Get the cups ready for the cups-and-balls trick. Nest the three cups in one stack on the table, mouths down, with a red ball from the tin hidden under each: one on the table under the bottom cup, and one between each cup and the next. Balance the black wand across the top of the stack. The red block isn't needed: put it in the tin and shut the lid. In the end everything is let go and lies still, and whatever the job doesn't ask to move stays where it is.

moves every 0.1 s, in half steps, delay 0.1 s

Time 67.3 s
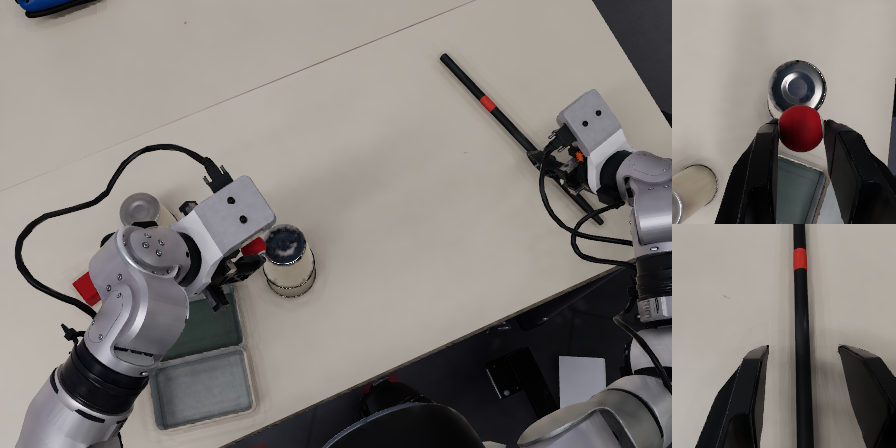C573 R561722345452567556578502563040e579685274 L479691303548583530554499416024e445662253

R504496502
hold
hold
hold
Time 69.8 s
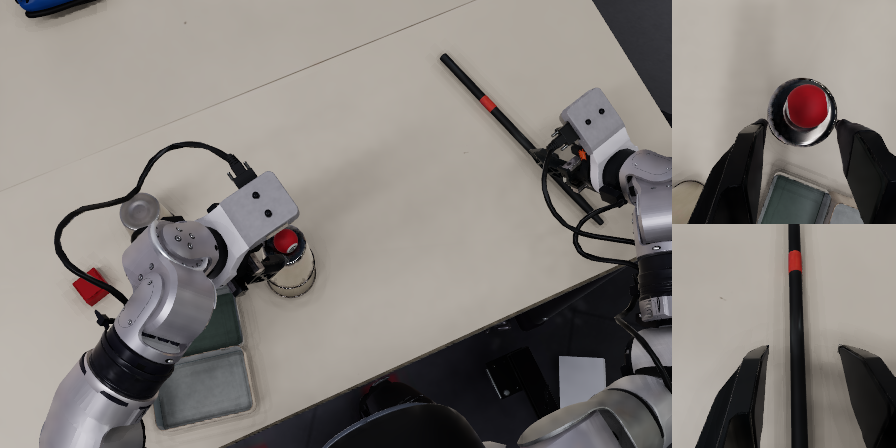C573 R562722345453567557578502563040e579684274 L483695306546583530556499417039e447666256

L458496492504496495540
L448518499507494494540
L448532503509490495529
L454528510513488495509
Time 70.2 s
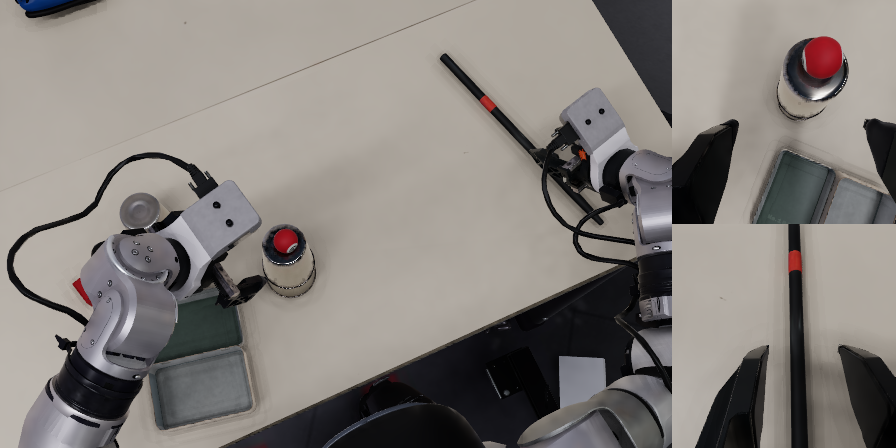C573 R562722345453567557578502563040e579684274 L474696304547582532558498419076e443666250

L446534513524472491500
L436540515532456488500
L437532518542444484500
L442516522549438483500
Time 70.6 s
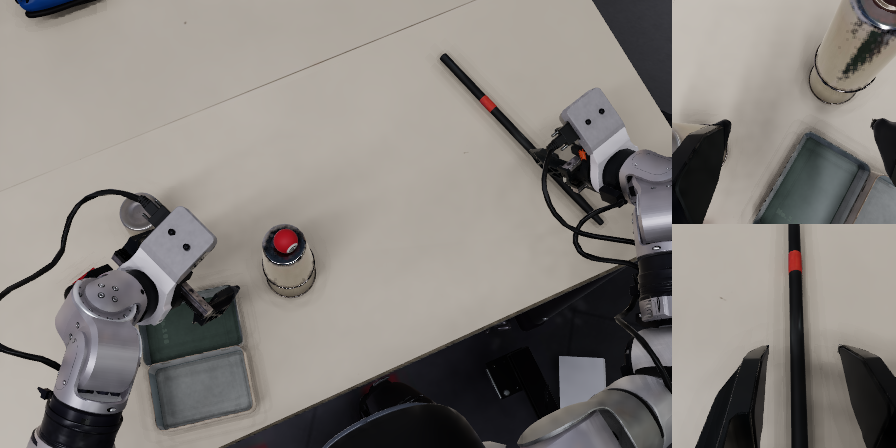C573 R562722345453567557578502563040e579684274 L464706304543575550574503433081e441677240

L444512521551434484500
L444508521551432484500
L447504520549434485500
L447506516548436486500
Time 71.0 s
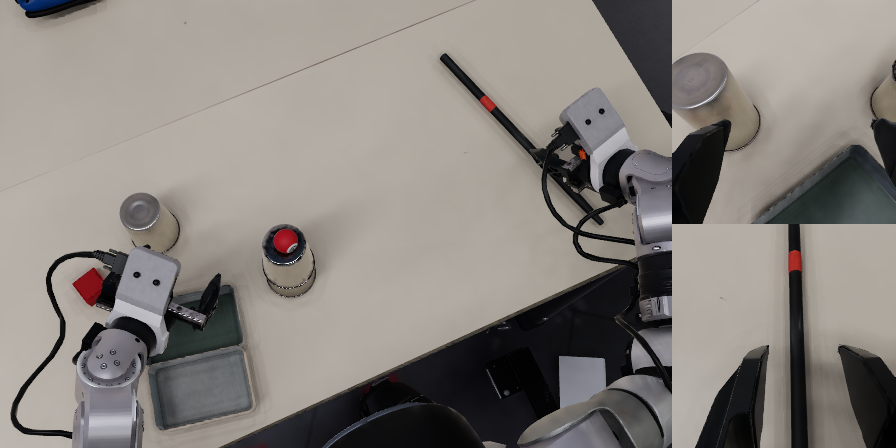C573 R562722345453567557578502563040e579684274 L455714306524555580595505469081e448692227

L450504513542442488500
L456508511537446490500
L469508506527460493500
L479506504520472496500
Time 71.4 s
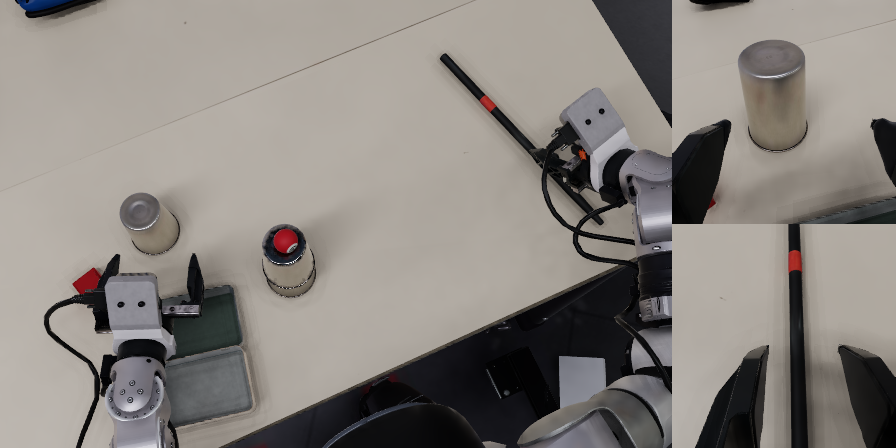C573 R562722345453567557578502563040e579684274 L447716309495534594600501505081e459701222

L491502500510486498500
L502500501504496500500
L507500499
L509502500
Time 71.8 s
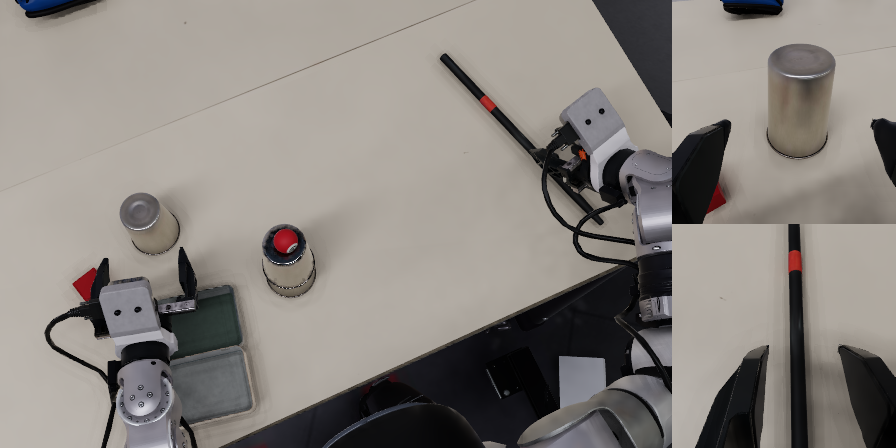C573 R562722345453567557578502563040e579684274 L444716309486528595599499515081e463703222

L509502500
L509502500
L509502500
L509500500
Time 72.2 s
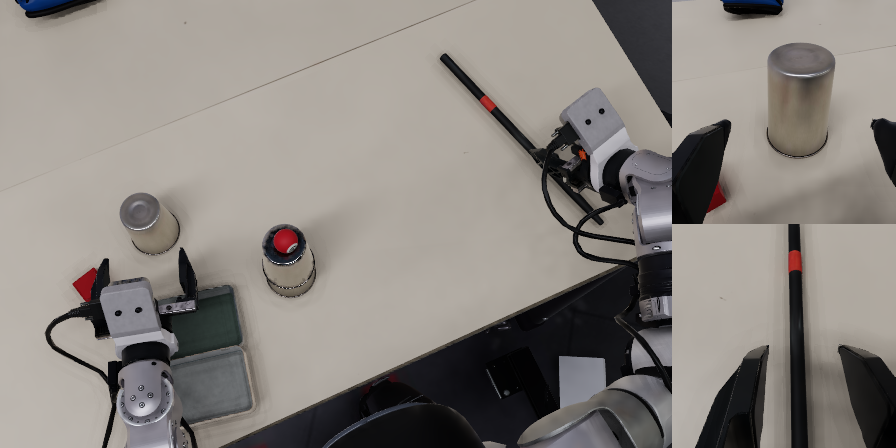C573 R562722345453567557578502563040e579684274 L445717309486528595599499515081e463703221

L506498501
L504496502
hold
hold
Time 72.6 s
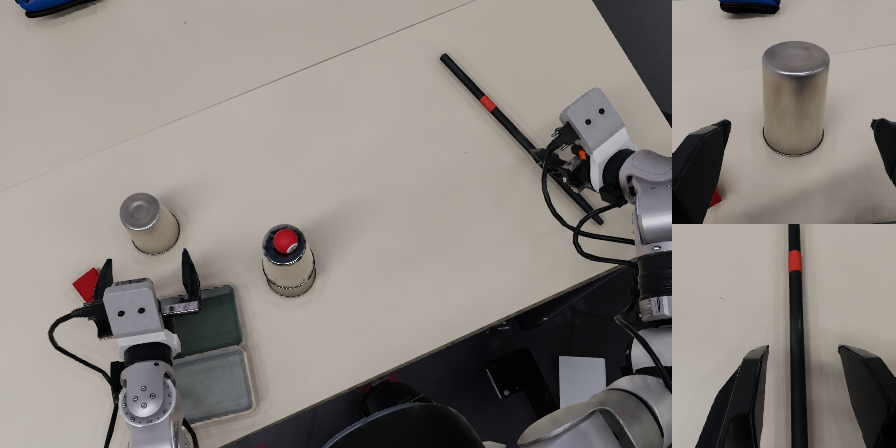C573 R562722345453567557578502563040e579684274 L445717309487528595599499514081e463703222

L497502521
L493508541
L489516559499498497489
L487524562498498499489
L488524552497498501494
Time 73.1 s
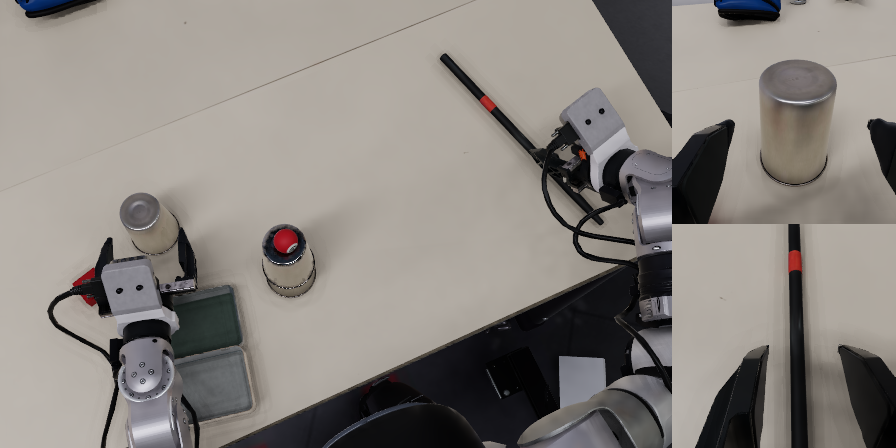C573 R562722345453567557578502563040e579684274 L444717317486527595599498514074e463702228

L491522540
L495514520
L498508510
L501502503500500500460
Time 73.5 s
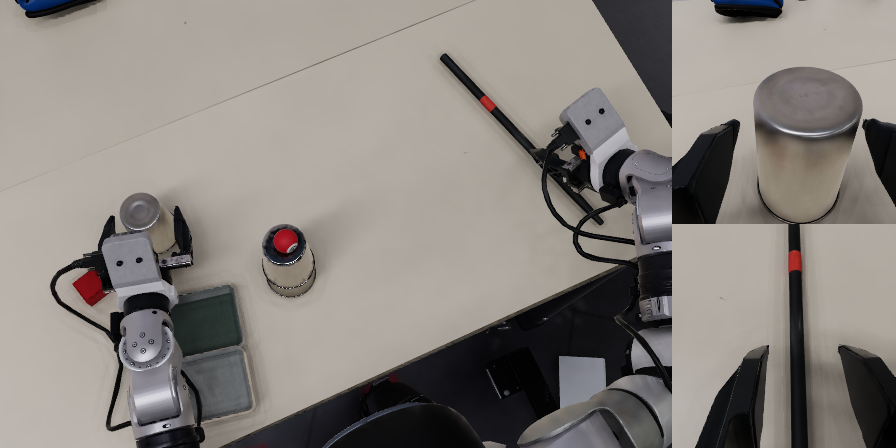C573 R562722345453567557578502563040e579684274 L443720323486528595599499515071e462701235

L501500503500500500460
L500498504500502500460
L500498504499502502460
L499498502499500502460
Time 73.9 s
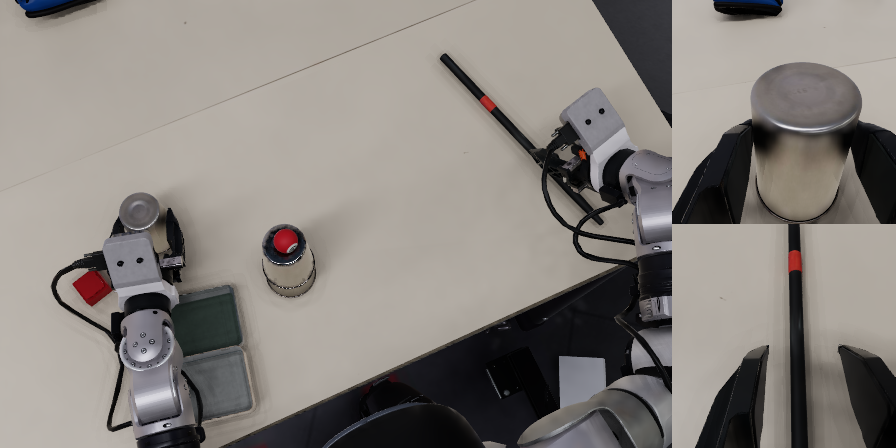C573 R562722345453567557578502563040e579684274 L443720323486528595599499515052e463701235

L499498502500500500460
hold
hold
L500476500
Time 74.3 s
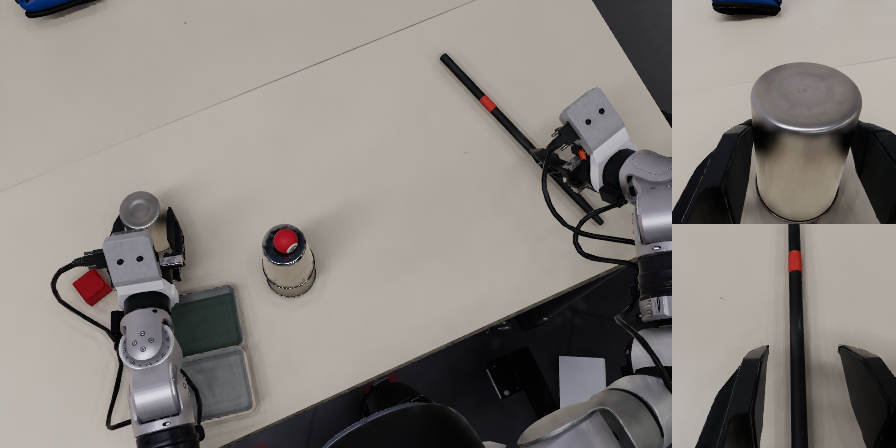C573 R562722345453567557578502563040e579684274 L443720323486528595599499515052e462701235

L500456500
L519426497502510501490
L536412492503522499490
L566398486503538499490
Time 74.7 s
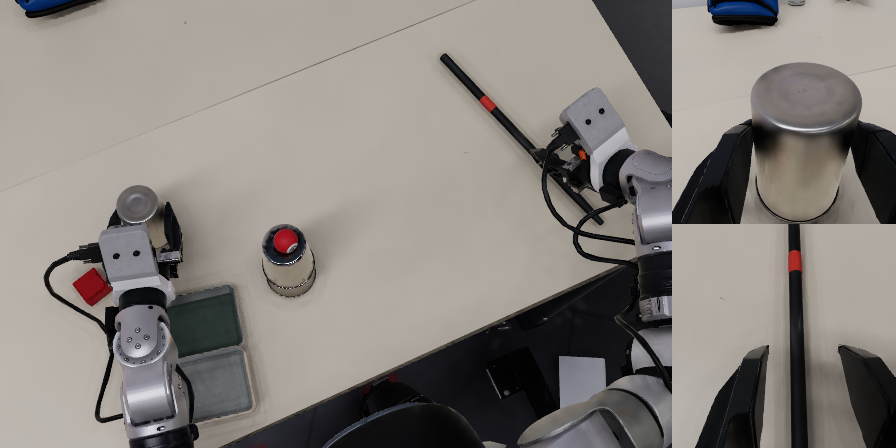C573 R562722345453567557578502563040e579684274 L444713323489529595599500512052e460700235

L588390480502550496490
L601386475500556496490
L606388473500560496490
L612400469499564497490
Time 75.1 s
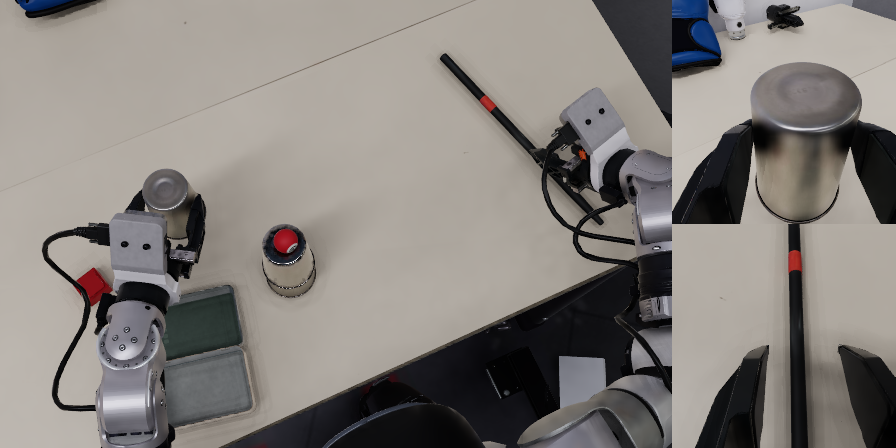C573 R562722345453567557578502563040e579684274 L458693320516527595599501483052e454695237

L614412466497568497490
L607440467497564497490
L595464470495556496490
L572490477495542496490
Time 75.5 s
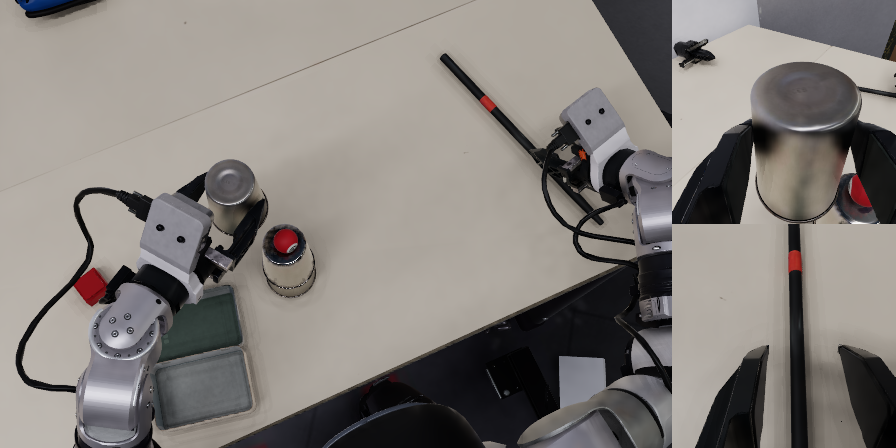C573 R562722345453567557578502563040e579684274 L478678315551527581584501447052e449687243

L549502485497530497490
L523504493499514497490
L507498499501506498490
hold
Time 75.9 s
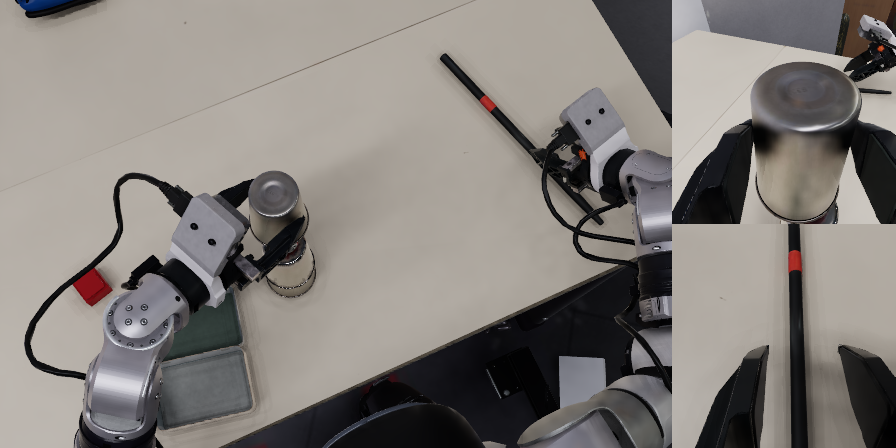C573 R562722345453567557578502563040e579684274 L486678312565528571574500433052e449686245

L497496503
L494496504
L494496504
L495496502
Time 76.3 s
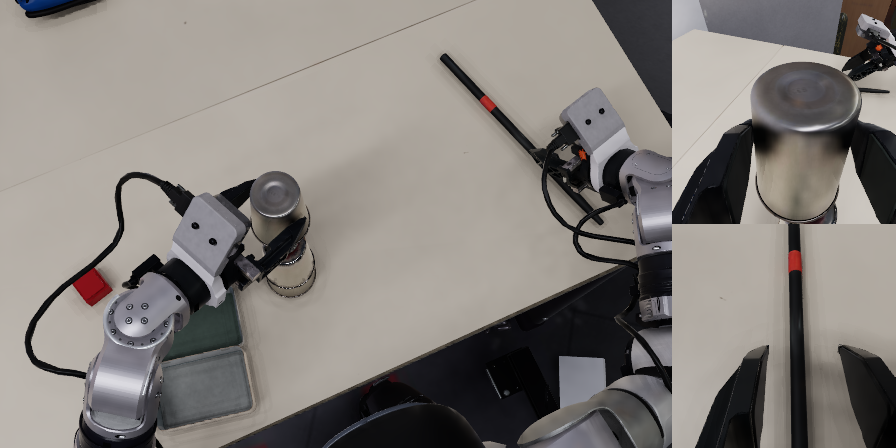C573 R562722345453567557578502563040e579684274 L487678312565528571574499432052e449685245

L497496501
hold
hold
hold
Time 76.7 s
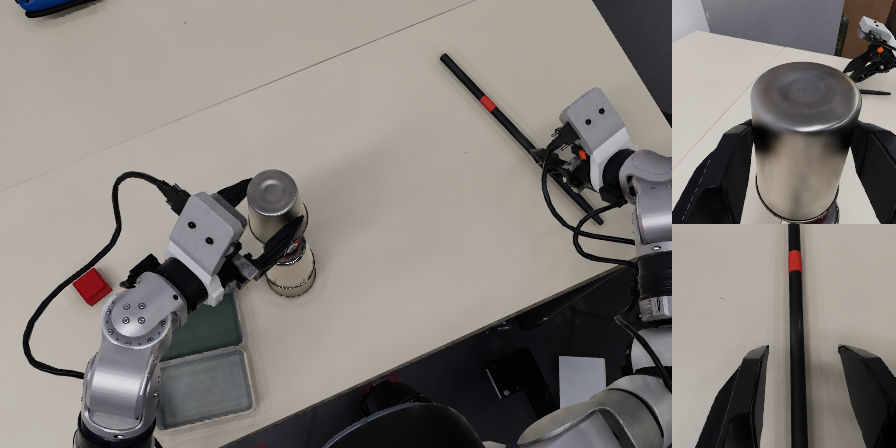C573 R562722345453567557578502563040e579684274 L486677312565527571574499433052e449686245

hold
L503512488
L506524476
L507538475
L506538483
L504542491
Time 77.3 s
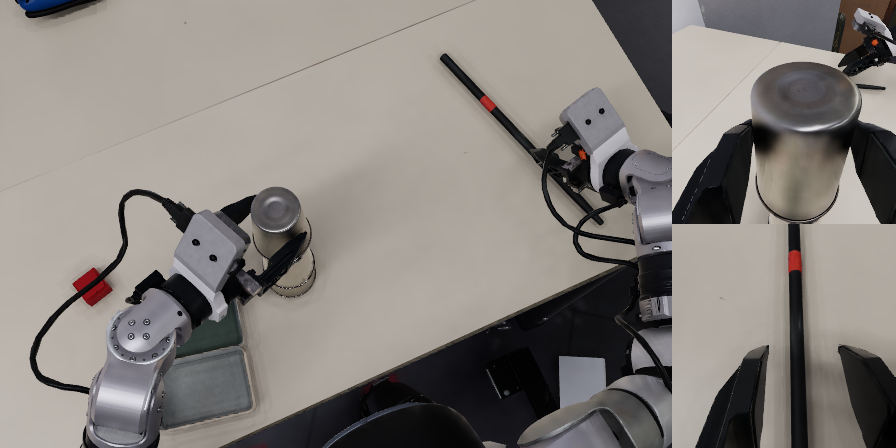C573 R562722345453567557578502563040e579684274 L487682309565527571574497433052e449689241

L502544495
L503544497
L500546500
L500546500
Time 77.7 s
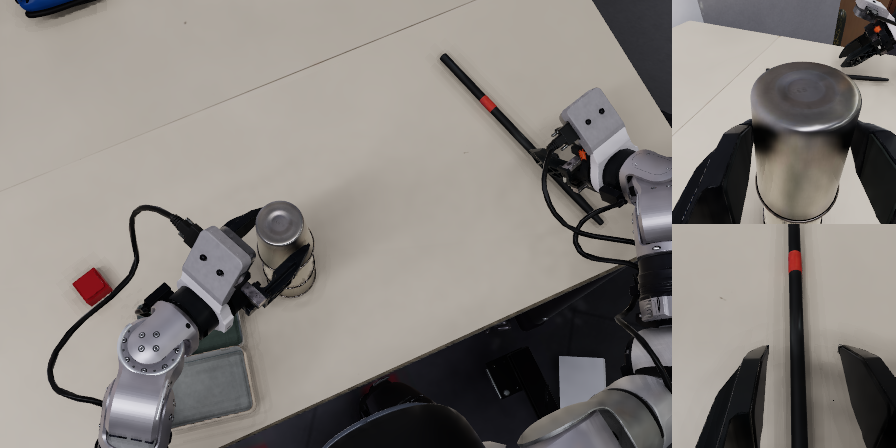C573 R562722345453567557578502563040e579684274 L487689308565527571574498433052e450692237

L500544500
L503528499500500500525
L503516499500500500525
L503506499500500500521
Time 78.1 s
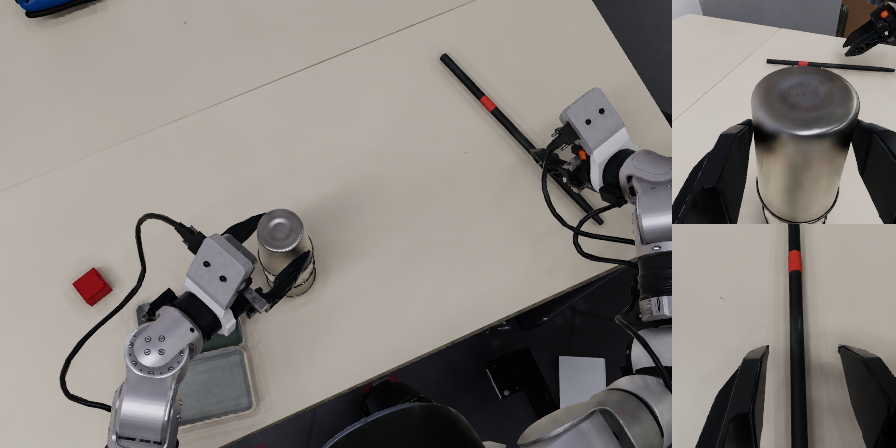C573 R562722345453567557578502563040e579684274 L487694309565526571574499433063e451694234

L502508496
L502510496
L502510496
L501506498
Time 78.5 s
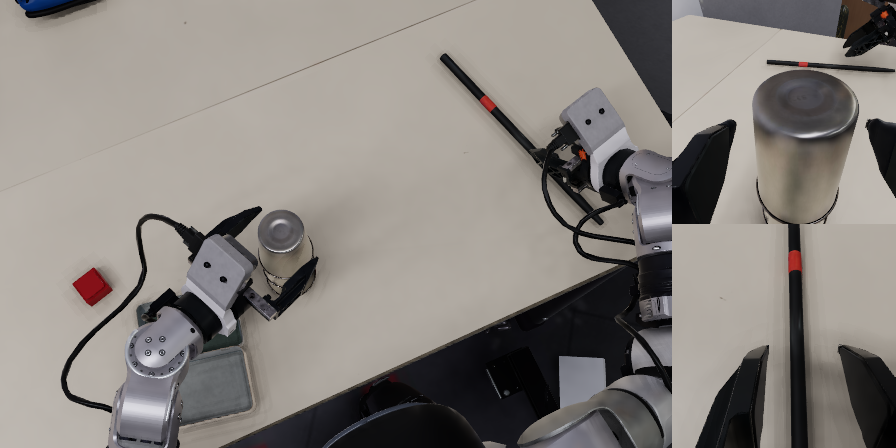C573 R562722345453567557578502563040e579684274 L487694309565526571574499433075e451694234

hold
hold
L486496483
L470488465
L457482454498498499500
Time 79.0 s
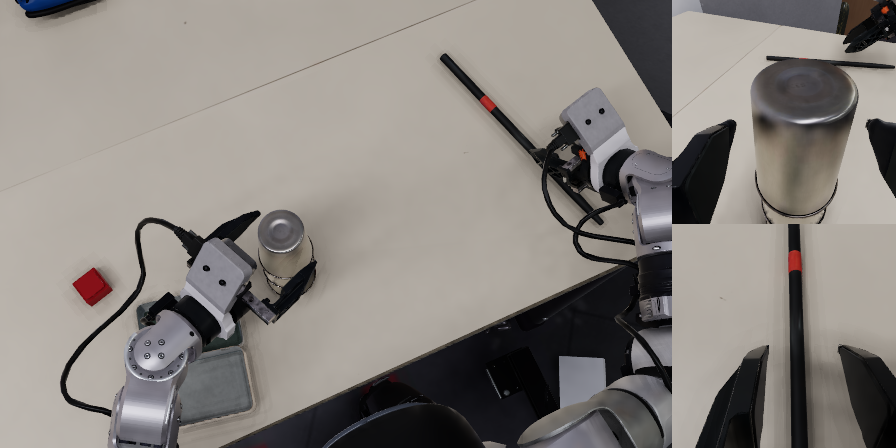C573 R562722345453567557578502563040e579684274 L485695307564528571575499433075e451694232

L454476455498496499500
L442494467487480499485
L429512477479464502485
L418530487469448501491
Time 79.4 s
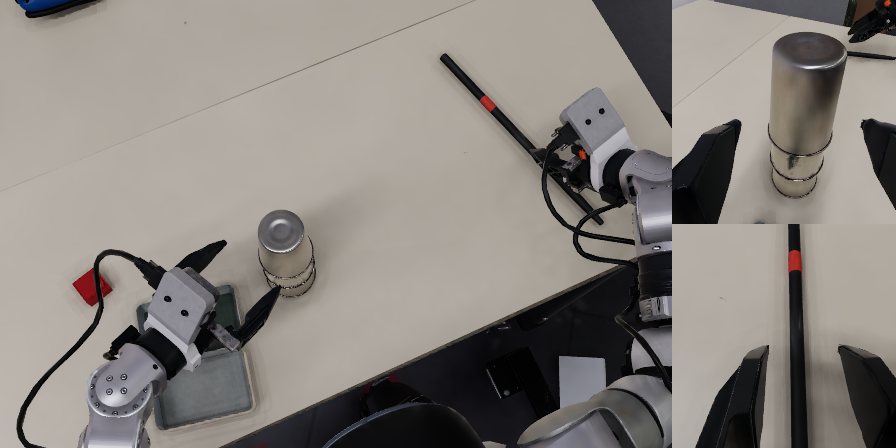C573 R562722345453567557578502563040e579684274 L476694300559531574579496439065e448693225

L407540491463440503500
L405548492459436503500
L403550491456434504500
L404552490456434504500
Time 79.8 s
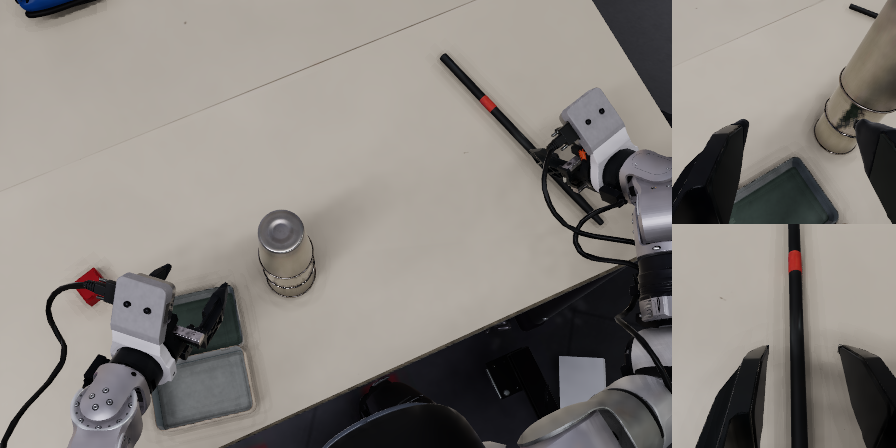C573 R562722345453567557578502563040e579684274 L461701299530549582595488473060e449694225

L401558486454434506500
L399562481452434505500
L407558482453436501500
L424550488461444498500
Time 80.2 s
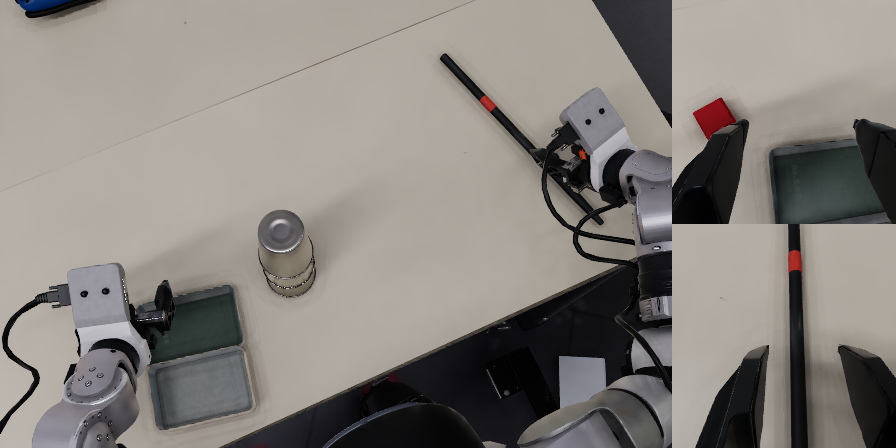C573 R562722345453567557578502563040e579684274 L443710298494570571598492516060e451694234

L436544491466452498500
L451530491475464502500
L464522493481474503500e485482509
L480510495490488502500e482484496
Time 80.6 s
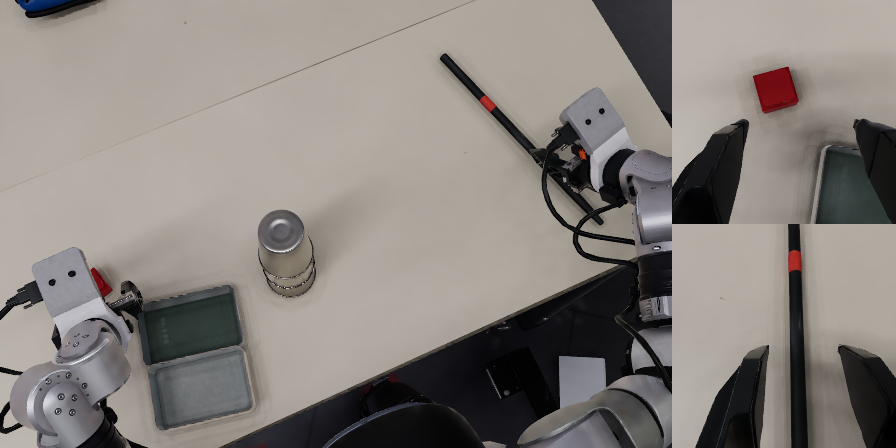C573 R562722345453567557578502563040e579684274 L432717296476582553590498544060e451691240

L491502500
L507500508
L504494506
L500494504
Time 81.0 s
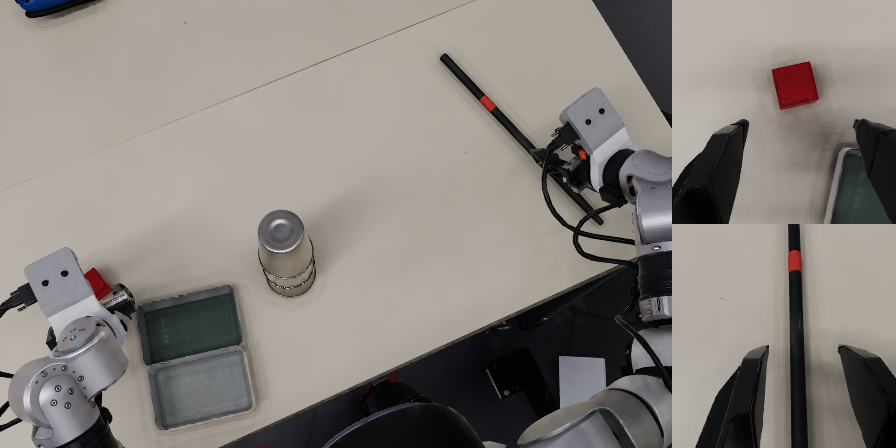C573 R562722345453567557578502563040e579684274 L430719296474583549588500548060e449690239

L500492504
L501496503
hold
hold
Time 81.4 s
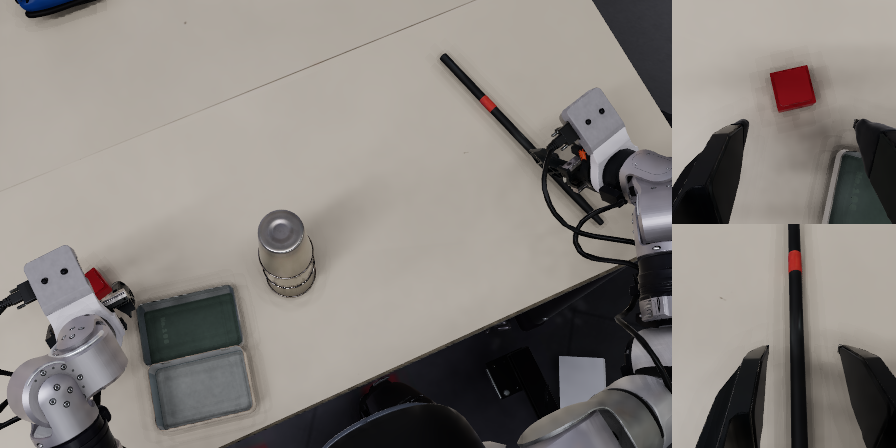C573 R562722345453567557578502563040e579684274 L430718296474583549588500547060e449690239

hold
L493518510
L487536520
L474554528498496504490
L472560533498496504490
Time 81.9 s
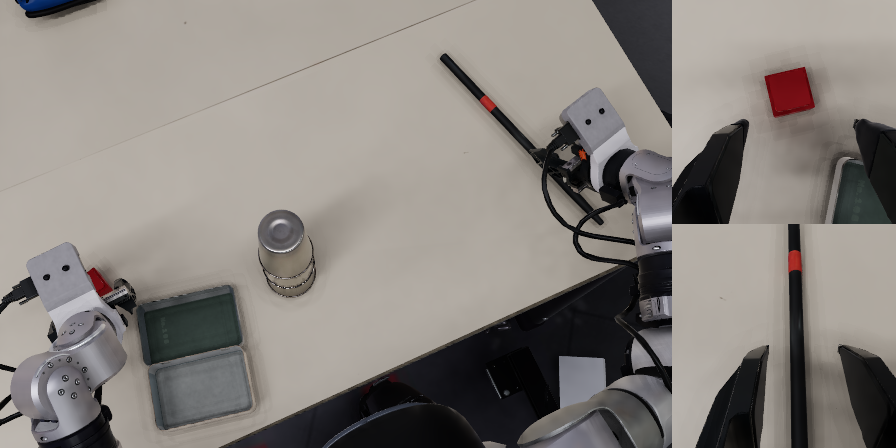C573 R562722345453567557578502563040e579684274 L430722298476584549589499546058e448689240

L475554531498496504494
L477544522
L484526510
L493512506
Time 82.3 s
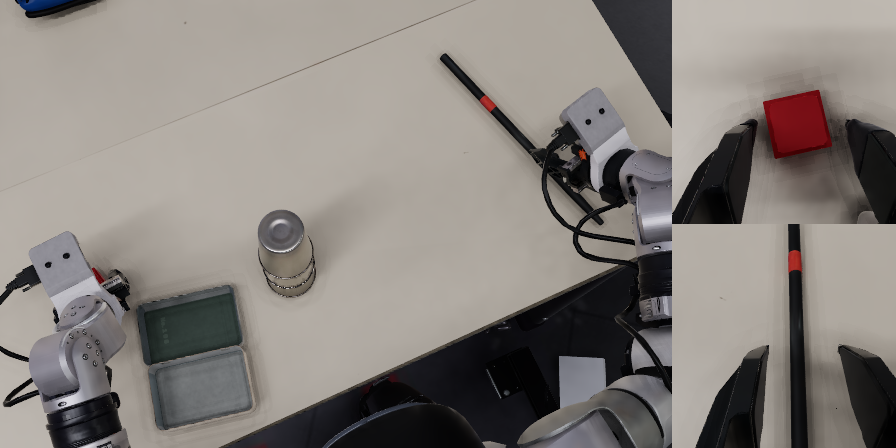C573 R562722345453567557578502563040e579684274 L427731303474584548588499548051e448687242

L497502503501500503460
L498498504502500501460
L497498503502500501464
L497498501501500503468
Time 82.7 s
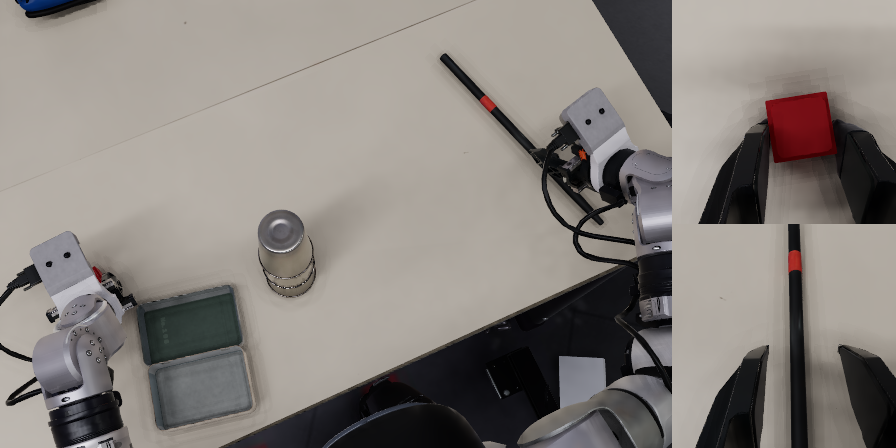C573 R562722345453567557578502563040e579684274 L426732303475584548588499548033e448687243

L497498501501500503468
L497498501502500501468
hold
hold
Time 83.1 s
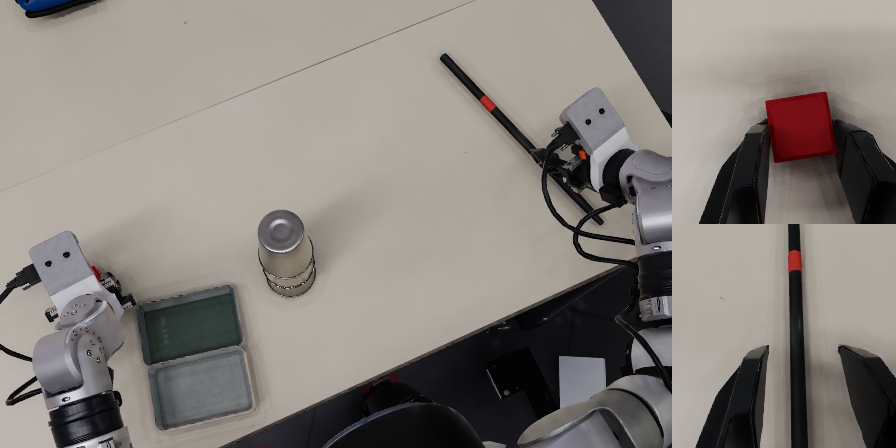C573 R562722345453567557578502563040e579684274 L426731304474583549588500548033e448687243

L500484496500502500490
L502466495500504500490
L515458487500522500490
L527460479499538497490
